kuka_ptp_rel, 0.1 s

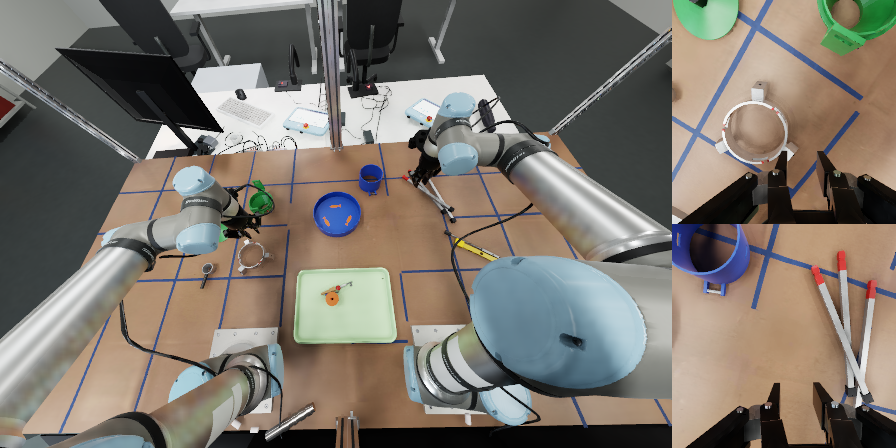R joints 83 -69 89 -110 -92 -24, 629 -330 180, -1 -5 -100, 29 -95 5, 32. L joints -79 -89 -118 -64 90 -23, 451 326 163, -2 0 -100, 56 -83 -1, 30. Camera 182 -19 813, 41 4 -91, -2 -100 -5

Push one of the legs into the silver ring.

R: PTP_REL {A1 -0.50, A2 2.48, A3 -1.19, A4 -1.94, A5 -0.13, A6 -4.78}
R: GRIP(31.8)
L: PTP_REL {A1 0.27, A2 -0.62, A3 -0.46, A4 1.12, A5 0.00, A6 -1.24}
L: GRIP(29.9)
